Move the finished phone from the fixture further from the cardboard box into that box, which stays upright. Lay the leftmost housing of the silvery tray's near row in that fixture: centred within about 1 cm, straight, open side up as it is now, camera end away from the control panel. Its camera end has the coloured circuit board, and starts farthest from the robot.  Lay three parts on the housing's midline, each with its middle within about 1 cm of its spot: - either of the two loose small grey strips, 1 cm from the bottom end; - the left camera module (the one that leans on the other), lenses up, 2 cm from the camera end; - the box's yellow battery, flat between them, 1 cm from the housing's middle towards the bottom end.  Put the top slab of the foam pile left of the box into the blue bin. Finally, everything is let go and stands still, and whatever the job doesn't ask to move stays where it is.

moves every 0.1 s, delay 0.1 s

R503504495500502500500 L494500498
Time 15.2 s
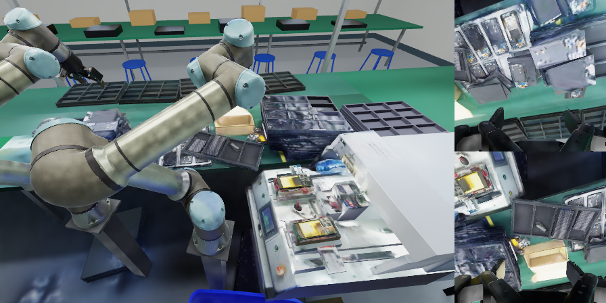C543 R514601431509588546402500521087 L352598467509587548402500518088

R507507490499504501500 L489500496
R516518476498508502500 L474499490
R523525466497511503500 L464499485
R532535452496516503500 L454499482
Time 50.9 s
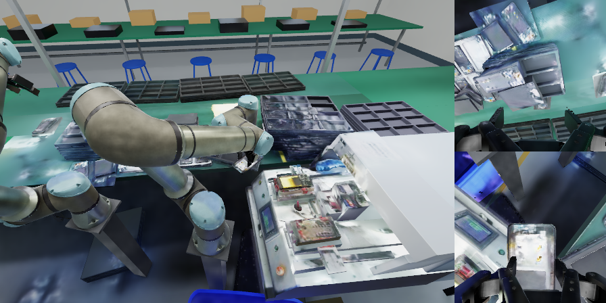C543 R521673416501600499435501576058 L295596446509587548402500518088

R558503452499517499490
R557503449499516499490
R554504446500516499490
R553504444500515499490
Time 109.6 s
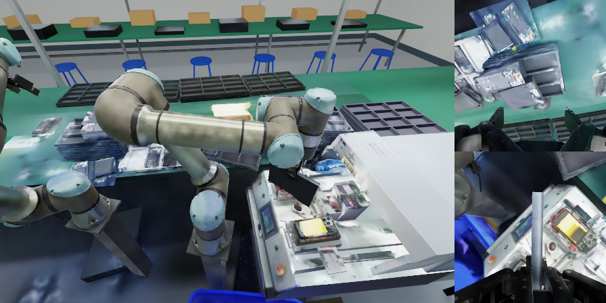C543 R559642367501600502569498573014 L295596446509587548402500518088

R519508424498518502490
R509513423498517504490
R503517423498517506490
R495520424498516506490
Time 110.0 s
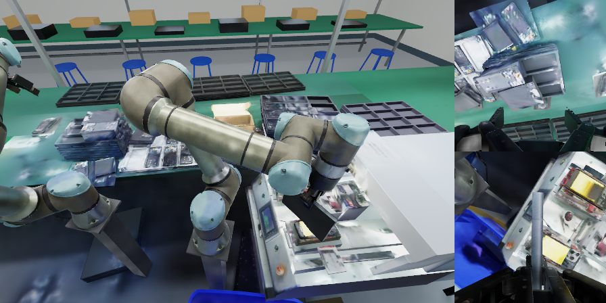C543 R565645339498600499583502556014 L295596446509587548402500518088

R489523426498517507490
R481525428497516507490
R477527429497516507490
R475528431498515506490
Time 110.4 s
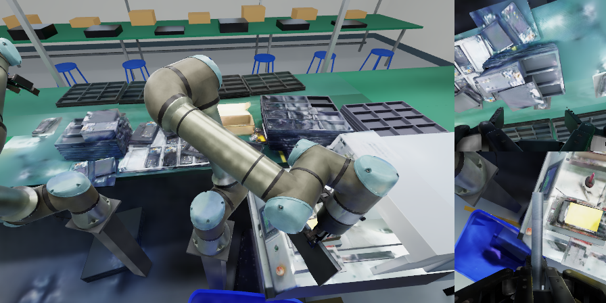C543 R560654311489599497592511537014 L295596446509587548402500518088

R475528431498515506490
R474528431498515506490
R474528431498515507490
R477525438498514506490
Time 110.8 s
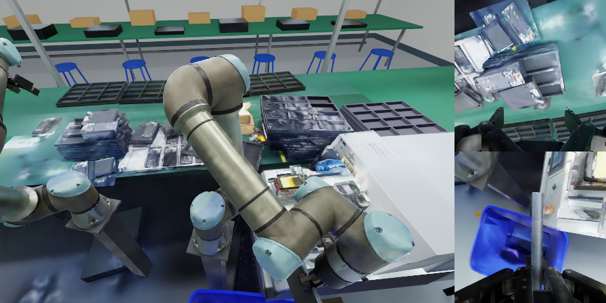C543 R551664286481598498596519518014 L295596446509587548402500518088

R481521445498512505490
R486514462498509503490
R491510474499506502490
R496504489
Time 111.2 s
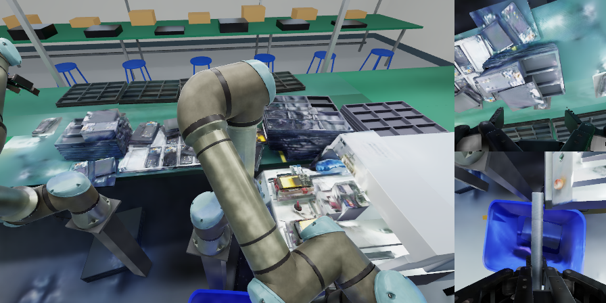C543 R544671268475597499597525504014 L295596446509587548402500518088

R499502495
hold
hold
R497505497500500501490
R494511495500501502490
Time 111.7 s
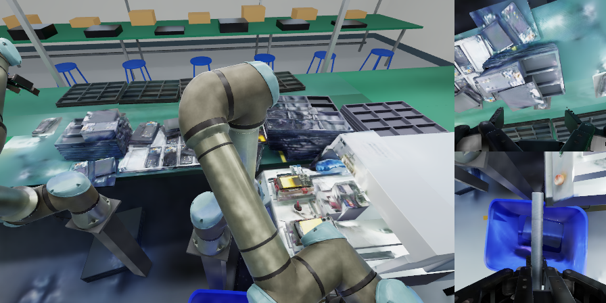C543 R543672266474597499597526502014 L295596446509587548402500518088

R484528491500502504490
R478541488500503505490
R469557483501504506490
R466563480501504507490
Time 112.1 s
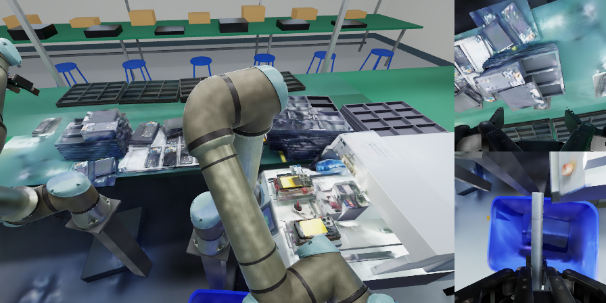C543 R538683262470595499595530500014 L295596446509587548402500518088

R464569480501504508490
R466570482500504508490
R468572486500504507490
R470573488500504507490
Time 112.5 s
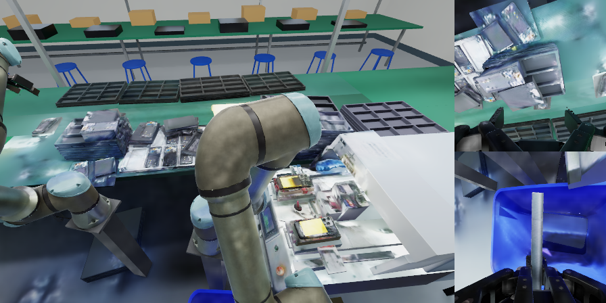C543 R525707255461592502592539495014 L295596446509587548402500518088

R473574492501502507490
R475575494501501507490
R478576498501500507490
R480577499501500507490
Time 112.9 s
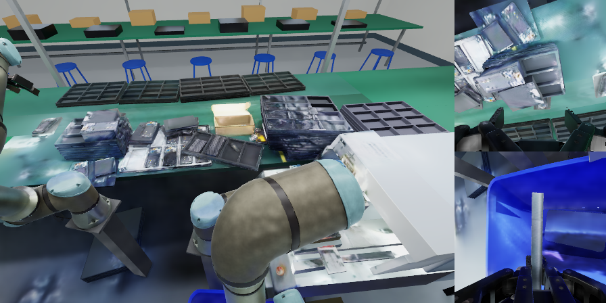C543 R515734252453588503588547493014 L295596446509587548402500518088

R482577501501500507490
R482577500500500507490
R481577501500500507490
R481577501500500507490
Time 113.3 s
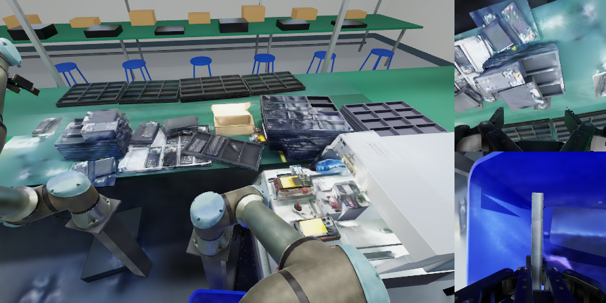C543 R509763252445584504583555493014 L295596446509587548402500518088

R481577501501500507490
R482577501501500507490
R481577501501500507490
R481577501500500507490
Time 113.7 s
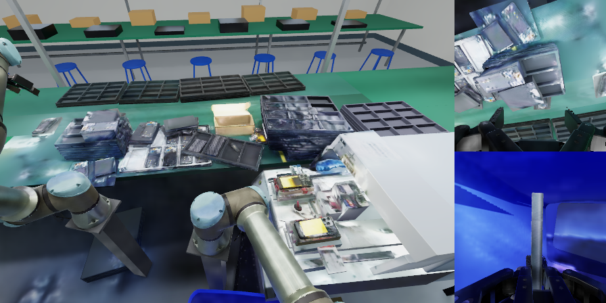C543 R502791252438579504578562494014 L295596446509587548402500518088

R481577501500500507490
R482577501501500506490
R484575501501500505490
R486574501501500505490
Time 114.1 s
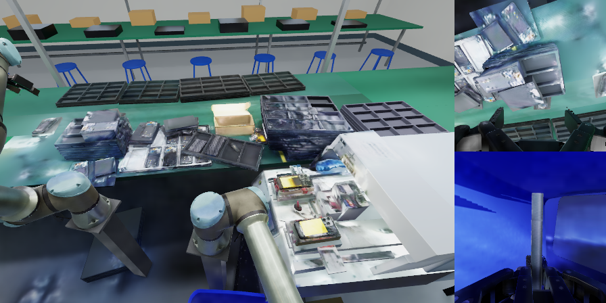C543 R495819252432573505573568494014 L295596446509587548402500518088

R492571502500500503490
R496569501
R499556502
R499545501
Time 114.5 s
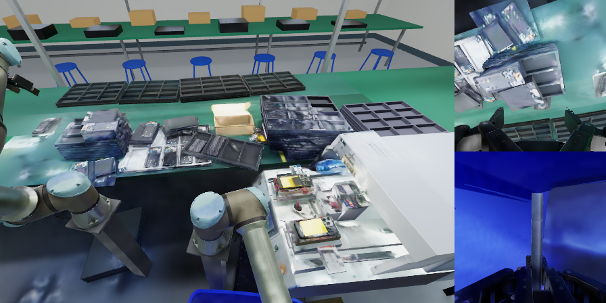C543 R493844252430571505571570494014 L295596446509587548402500518088

R499532502
R500527501
R500520501
R500517501
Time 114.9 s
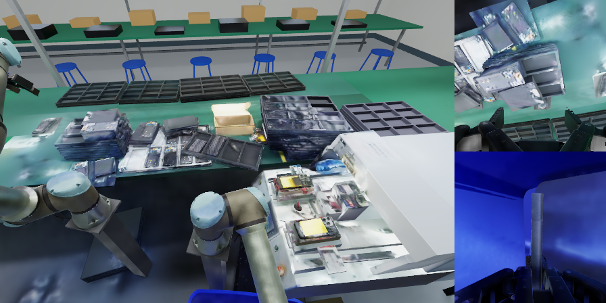C543 R493857252430571505571570494014 L295596446509587548402500518088

R500510501
R500505501
hold
hold
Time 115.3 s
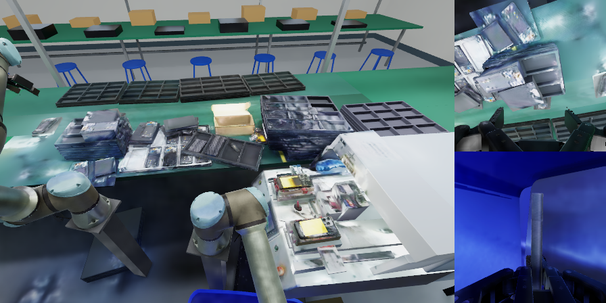C543 R493860252430571505571570494014 L295596446509587548402500518088

hold
R500500501500500500531
R500500501500500500531
R500500501500500500531
R499500501500500500522
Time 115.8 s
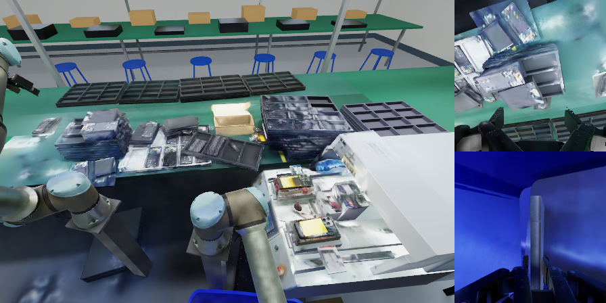C543 R493860252430571505571570494029 L295596446509587548402500518088

R502506500500500500509
R506511500
R510518499
R512521499
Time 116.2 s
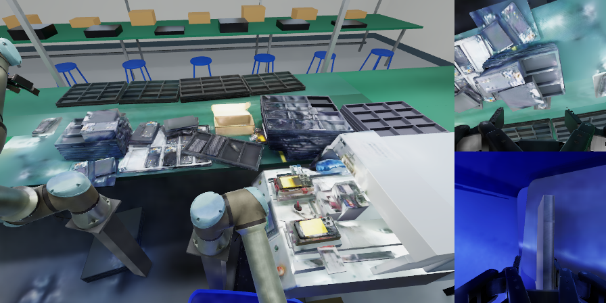C543 R494863252430571505571570494045 L295596446509587548402500518088

R515522499
R518520499500500498500
R525514498500500495500
R530510498500500492500
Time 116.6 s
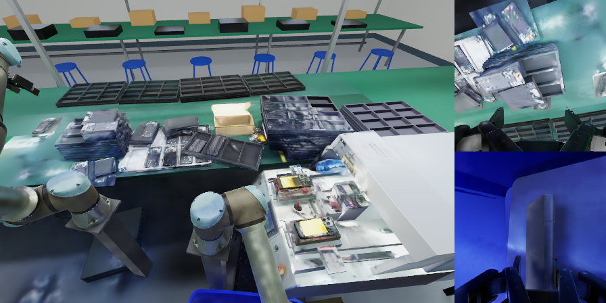C543 R500870252431572505572569494045 L295596446509587548402500518088

R525494498500500492500
R517480496499500494500
R508457497499500494500
R507445496499500494500
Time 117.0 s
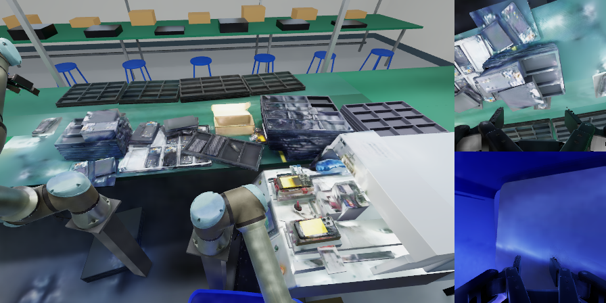C543 R507867252437578505578563494045 L295596446509587548402500518088

R507430496500500492500
R508426495499500492500
R506422497499500493500
R506423496499500494500
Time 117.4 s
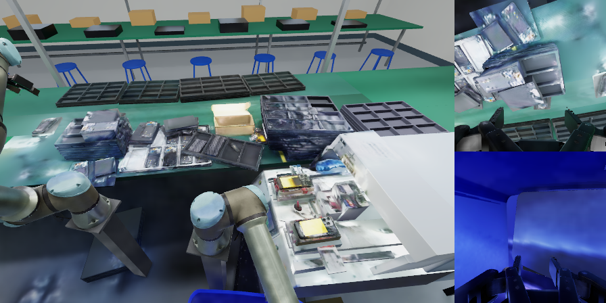C543 R510843252445583504583555494045 L295596446509587548402500518088

R505423497500500495500
R505422497500500496500
R504422498499500497500
R505422497499500497500
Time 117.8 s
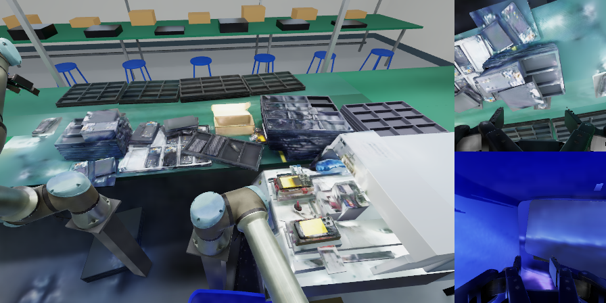C543 R511815251450586504586550494045 L295596446509587548402500518088

R504423498499500496500
R504423497500500496500
R504423498500500496500
R505423498500500496500
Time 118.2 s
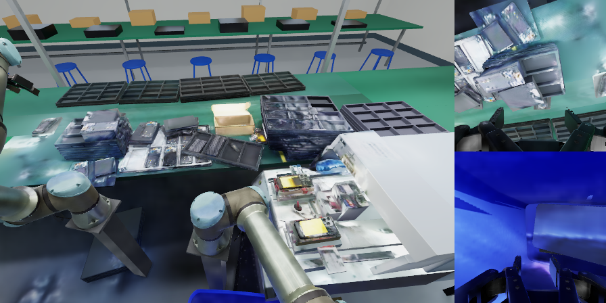C543 R513787251454589504588546494045 L295596446509587548402500518088

R504430499499500497500
R503439499499500497500
R502458498
R501472498
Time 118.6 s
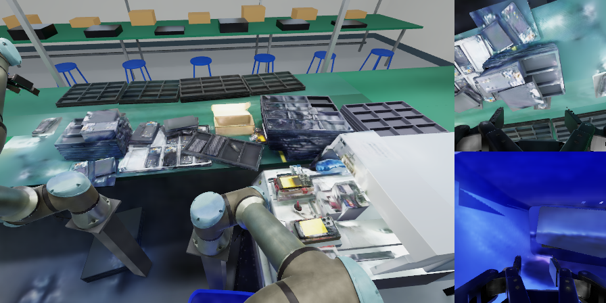C543 R514763251457590503590543493045 L295596446509587548402500518088

R500488499
R500494500
hold
hold
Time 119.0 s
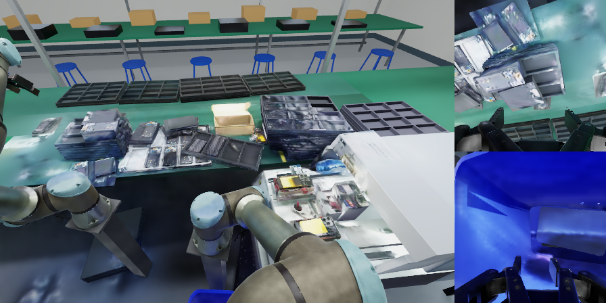C543 R514758251458591503590542493045 L295596446509587548402500518088

hold
hold
hold
hold
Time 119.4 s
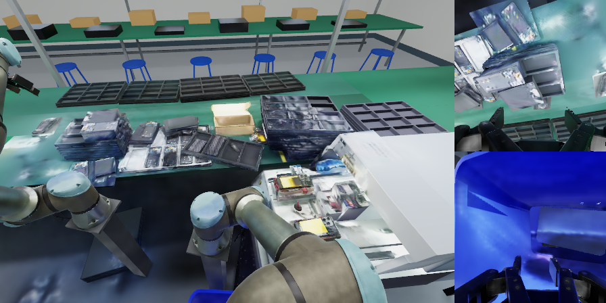C543 R514758251458591503590542493045 L295596446509587548402500518088

hold
hold
hold
hold
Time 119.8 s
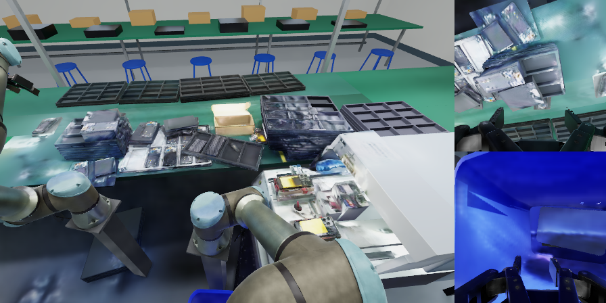C543 R514758251458591503590542493045 L295596446509587548402500518088

hold
hold
hold
hold
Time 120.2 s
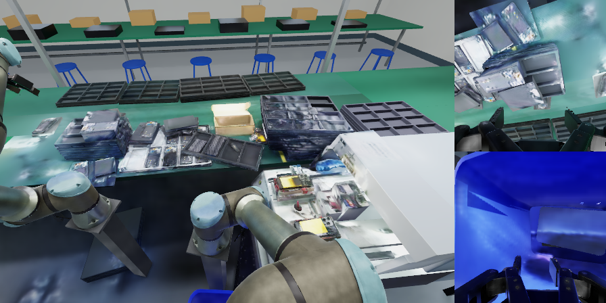C543 R514758251458591503590542493045 L295596446509587548402500518088

done
